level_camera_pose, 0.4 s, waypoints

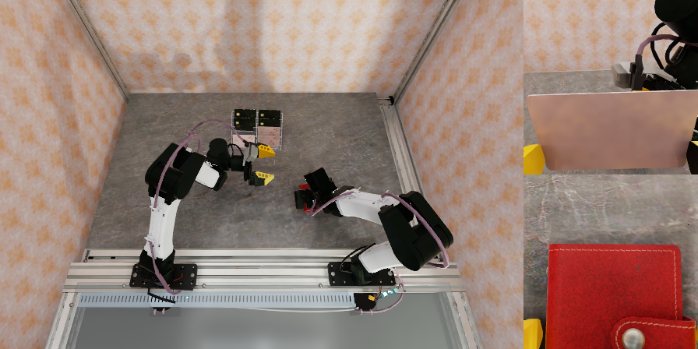R 181 926 425, -6 87 48, 99 0 13, 92. L 28 824 495, 100 0 -7, -7 -2 -100, 84. Camera 943, 0 87 49, 100 0 0
R545731356494587548599500513092 L507706374600500493493498400084

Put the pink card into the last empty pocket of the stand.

R546725356494588547599499513093 L507706374600500493493498400080
